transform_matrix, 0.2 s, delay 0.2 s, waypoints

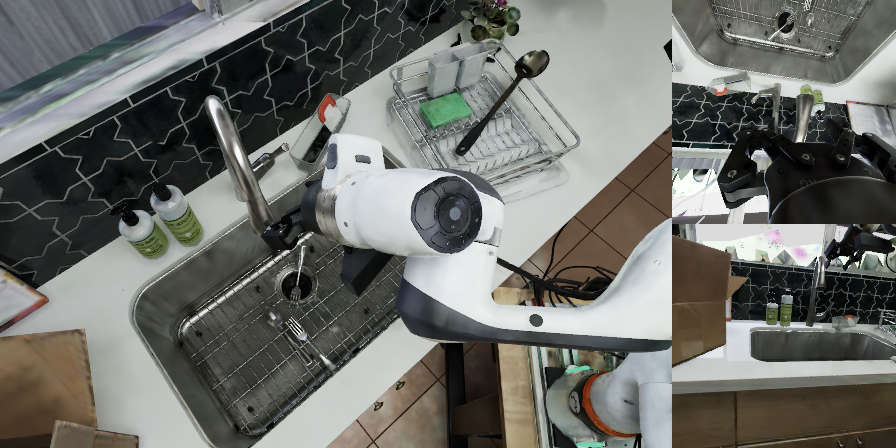R 644 -203 566, 53 -40 -75, 59 81 -1, 88. Camera 549 121 1151, 3 -46 -89, -100 -8 1
matrix: -0.609 0.591 0.530 0.644 0.437 0.807 -0.397 -0.203 -0.662 -0.010 -0.749 0.566; gripper: 0.088

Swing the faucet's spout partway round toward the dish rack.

matrix: -0.580 0.619 0.530 0.701 0.462 0.786 -0.412 -0.243 -0.671 0.006 -0.741 0.517
